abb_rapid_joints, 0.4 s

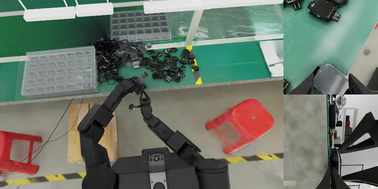R joints -19 1 44 -67 75 -10 35, 532 6 3, 100 8 0, 0 -1 100, 2. L joints 51 -15 -57 63 47 -20 -52, 567 3 27, 33 -51 -80, -84 -55 0, 44. Camera 36 41 1165, 38 -2 -92, -9 -100 -2
T_ROB_R: MoveAbsJ [-19.3,1.5,43.9,-66.8,74.9,-10.2,35.1], vmax, fine, tool0;
T_ROB_R: g_MoveTo 1.9;
T_ROB_L: MoveAbsJ [51.0,-15.0,-56.7,63.2,47.4,-19.9,-51.8], vmax, fine, tool0;
T_ROB_L: g_MoveTo 43.7;

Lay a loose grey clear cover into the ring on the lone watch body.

T_ROB_R: g_MoveTo 0.0;
T_ROB_L: MoveAbsJ [50.9,-15.2,-56.6,63.5,47.4,-18.9,-51.9], vmax, fine, tool0;
T_ROB_L: g_MoveTo 39.5;
